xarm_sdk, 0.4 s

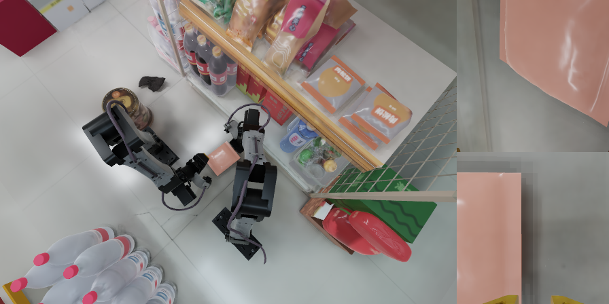R 274 11 107, -6 23 -97, 99 -9 -8, 13. L 100 55 117, 74 -2 -68, -68 -2 -74, 62. Camera 83 -112 939, 16 15 -98, 71 -70 1
right.set_servo_cartesian([274.3, 11.0, 107.1, -175.0, -12.7, 83.8])
right.set_gripper_position(120)
left.set_servo_cartesian([100.5, 55.3, 117.0, -132.5, -1.6, -89.9])
left.set_gripper_position(562)

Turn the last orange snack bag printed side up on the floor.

right.set_servo_cartesian([267.6, 23.5, 88.3, -171.2, -14.8, 82.4])
right.set_gripper_position(0)
left.set_servo_cartesian([94.6, 36.2, 113.7, -127.9, -0.2, -95.5])
left.set_gripper_position(558)
